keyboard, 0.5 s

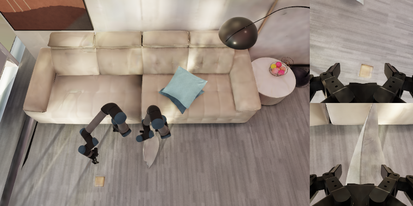R -101 2526 807, 27 88 38, 96 -23 -15, 76. L -614 2322 497, 32 94 -10, 19 -17 -97, 85. Camera 2895, 0 90 44, 100 0 0

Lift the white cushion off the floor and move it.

R> a13 f14 s1 k3 e1 j1 z9 L> d49 f6 s15 q9 l1
